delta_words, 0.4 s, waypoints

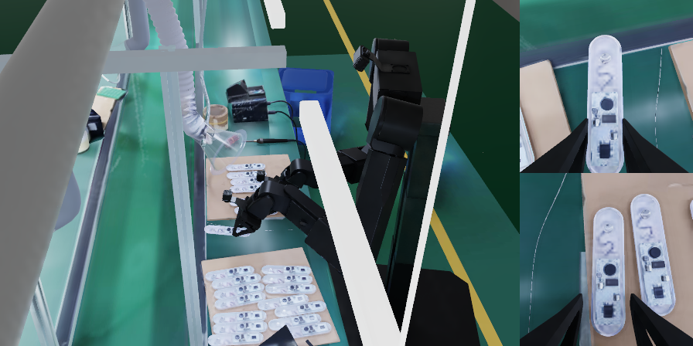R 28 1191 1545, -56 83 1, 0 -1 100, 47. L -68 1157 1390, -55 83 8, 14 0 99, 32. Camera 1213, 0 56 83, 100 0 0

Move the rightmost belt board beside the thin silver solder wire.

R right 2 down 9 away 2 tipright 1 close 1 L right 0 close 12
